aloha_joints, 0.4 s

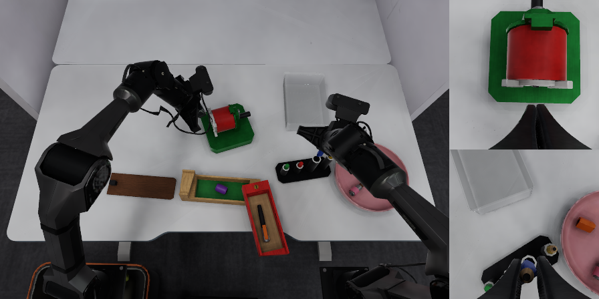R joints 26 81 -56 -29 52 60, 322 -253 205, 46 -18 -87, -36 -93 0, 12. L joints -18 123 -101 -24 59 62, 434 64 140, 12 -41 -91, -95 -31 1, 0. Camera -4 -4 876, 41 0 -91, 0 -100 0
[-0.307, 2.152, -1.764, -0.414, 1.028, 1.075, 0.00, 0.448, 1.411, -0.985, -0.509, 0.904, 1.051, 0.12]

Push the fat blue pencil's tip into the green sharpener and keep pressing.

[-0.307, 2.152, -1.764, -0.414, 1.028, 1.075, 0.00, 0.448, 1.405, -0.986, -0.502, 0.903, 1.042, 0.00]
